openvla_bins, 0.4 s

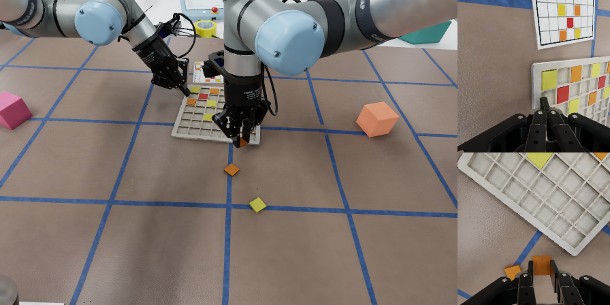R 28 -30 631, 0 72 70, 84 -38 39, 25. L -122 -175 793, 51 61 60, 85 -27 -45, 0. Camera 500, 3 -67 -75

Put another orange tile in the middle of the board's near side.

118 94 165 137 184 194 0 128 128 128 128 128 128 0
